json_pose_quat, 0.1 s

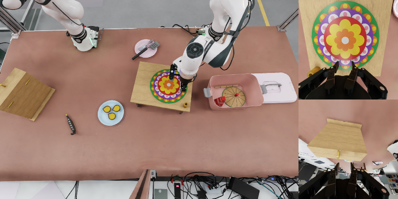R 455 -845 323, 23 65 -73, -96 26 -7, 43. L 472 224 186, 0 3 -100, -98 18 0, 50. Camera 869 35 1046, -34 -2 -94, 0 100 -2
{"right": {"position": [0.455, -0.845, 0.323], "rotation": [0.312, -0.574, 0.731, 0.199], "gripper": 0.043}, "left": {"position": [0.472, 0.224, 0.186], "rotation": [0.012, -0.640, 0.768, 0.012], "gripper": 0.050}}

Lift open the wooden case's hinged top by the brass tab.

{"right": {"position": [0.470, -0.862, 0.333], "rotation": [0.323, -0.543, 0.746, 0.208], "gripper": 0.042}, "left": {"position": [0.473, 0.224, 0.186], "rotation": [0.012, -0.640, 0.769, 0.012]}}
